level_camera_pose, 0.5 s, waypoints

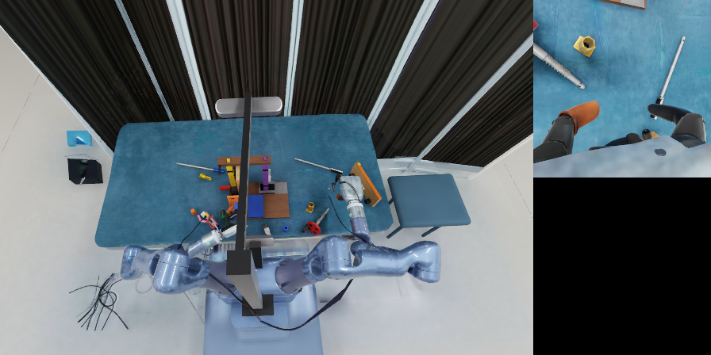R 289 1063 520, -30 88 36, -5 -39 92, 50, tips 1 96 120, -9 137 137, -13 79 74, -29 85 66, -47 88 59. L -134 1085 454, -5 -1 100, 100 0 5, 15, tips -3 104 108, 14 121 132, 23 76 91, 36 82 76, 55 87 71. Camera 1265, -1 88 48, 100 1 0
R572766380470588536495461592050t500500500i500500500m500500500r500500500l500500500 L467771363495499600600500505015t500500500i500500500m500500500r500500500l500500500

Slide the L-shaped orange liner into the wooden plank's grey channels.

R572766380470588536495461592056i500499500 L466771366495499600600500505000
